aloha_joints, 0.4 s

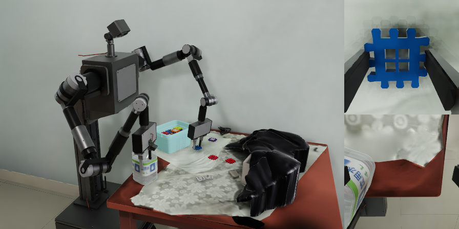R joints 136 -66 -89 -106 36 150 15, 393 -421 179, 1 1 -100, -1 -100 -1, 82. L joints -23 100 66 -74 25 -52 -11, 480 113 28, -13 7 -99, 45 89 0, 43. Camera 955 -1611 881, -32 88 -34, 94 34 0
[-0.401, 1.748, 1.148, -1.291, 0.438, -0.902, -0.198, 0.52, 2.380, -1.150, -1.561, -1.854, 0.624, 2.620, 0.257, 1.00]

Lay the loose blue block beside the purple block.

[-0.413, 1.735, 1.099, -1.206, 0.459, -1.016, -0.195, 0.43, 2.380, -1.150, -1.561, -1.854, 0.624, 2.620, 0.257, 1.00]
